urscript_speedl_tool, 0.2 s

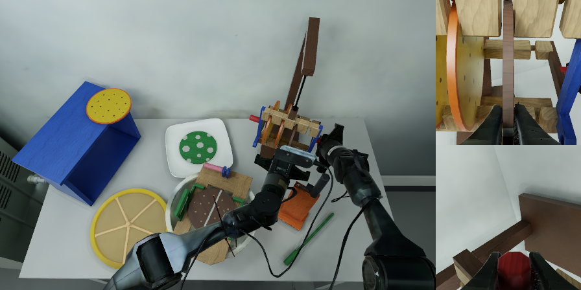R 301 756 458, 5 68 73, -29 71 -64, 17. L 177 708 399, 37 34 87, 92 -1 -39, 6. Camera 944, -2 86 51, 100 2 0

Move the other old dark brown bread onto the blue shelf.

speedl(in_tool([0.000, 0.000, 0.000, 0.00, 0.00, 0.00]), a=5) # right
rq_move(255) # right
speedl(in_tool([-0.002, 0.000, -0.002, 0.00, 0.00, 0.00]), a=5) # left
rq_move(252) # left
